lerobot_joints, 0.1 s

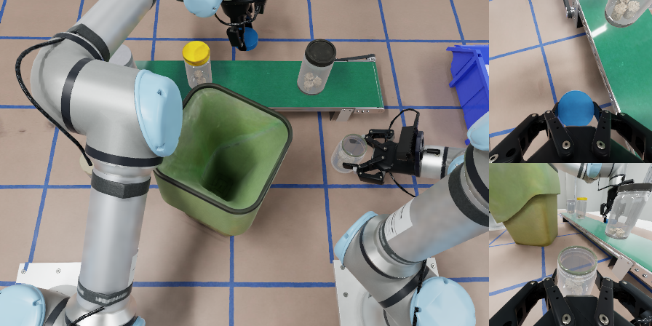R joints 40 -81 145 -108 -39 -144, 382 -300 58, 32 84 -45, 94 -35 0, 71. L joints -106 -143 -52 -73 75 90, 735 -45 66, -7 -24 -97, -96 27 0, 72. Camera 0 -5 926, 38 -3 -93, -2 -100 3
{"right_j1.pos": 39.8, "right_j2.pos": -80.7, "right_j3.pos": 145.0, "right_j4.pos": -108.4, "right_j5.pos": -39.4, "right_j6.pos": -143.6, "right_grip.pos": 81, "left_j1.pos": -105.6, "left_j2.pos": -142.9, "left_j3.pos": -52.5, "left_j4.pos": -72.8, "left_j5.pos": 75.2, "left_j6.pos": 89.6, "left_grip.pos": 82}

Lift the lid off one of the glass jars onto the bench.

{"right_j1.pos": 39.8, "right_j2.pos": -80.7, "right_j3.pos": 145.0, "right_j4.pos": -108.4, "right_j5.pos": -39.4, "right_j6.pos": -143.6, "right_grip.pos": 35, "left_j1.pos": -102.8, "left_j2.pos": -145.4, "left_j3.pos": -56.3, "left_j4.pos": -66.0, "left_j5.pos": 75.7, "left_j6.pos": 86.2, "left_grip.pos": 37}
